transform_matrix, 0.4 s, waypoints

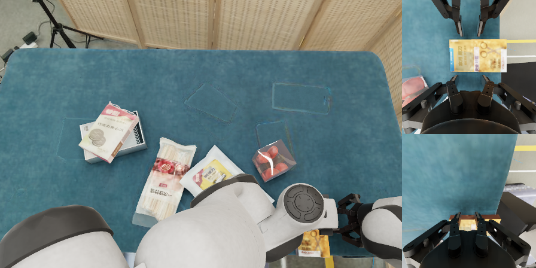R 286 -401 34, 1 31 -95, -100 3 0, 36. L 289 -273 30, -1 -22 -97, -100 2 0, 60. Camera 223 -21 844, 37 1 -93, 3 -100 0
right matrix: -0.028 -1.000 0.010 0.286 -0.950 0.030 0.312 -0.401 -0.312 -0.001 -0.950 0.034; gripper: 0.036
left matrix: -0.024 -1.000 -0.006 0.289 -0.975 0.025 -0.223 -0.273 0.223 0.000 -0.975 0.030; gripper: 0.060

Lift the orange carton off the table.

right matrix: -0.028 -1.000 0.010 0.286 -0.950 0.030 0.310 -0.387 -0.310 -0.001 -0.951 0.026
left matrix: -0.023 -1.000 -0.005 0.289 -0.974 0.023 -0.224 -0.285 0.224 0.000 -0.975 0.025
